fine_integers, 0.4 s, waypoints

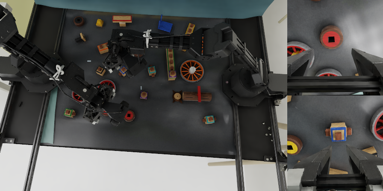R 33 95 84, 1 0 -100, -71 70 0, 24. L -163 156 77, 0 -1 -100, -91 42 0, 64. Camera -307 -14 811, 27 1 -96, 7 -100 1
3313,9492,8412,-12131,28918,5,2396,-16325,15562,7684,16939,-26367,98,6429

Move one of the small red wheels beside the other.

3314,9487,8386,-12128,28936,-24,2425,-15928,15464,6080,17376,-26166,43,6500
